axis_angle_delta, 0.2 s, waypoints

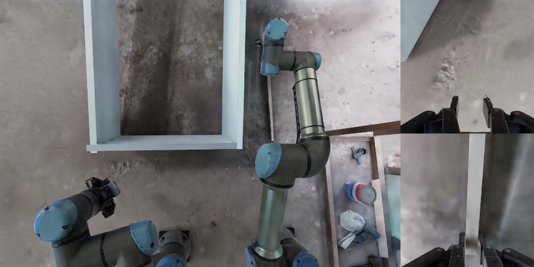R 973 -209 24, 33 -24 -91, -5 96 -27, 19. L 291 470 220, -1 0 -100, -86 -50 0, 37. Camera 444 188 993, 8 -6 -100, 0 -100 6

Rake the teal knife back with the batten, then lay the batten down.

right position: 0.5 -1.5 0.4; rotation: -0.43 0.04 0.90 4.0; gripper: 0.0
left position: 0.0 0.0 0.0; gripper: 3.6
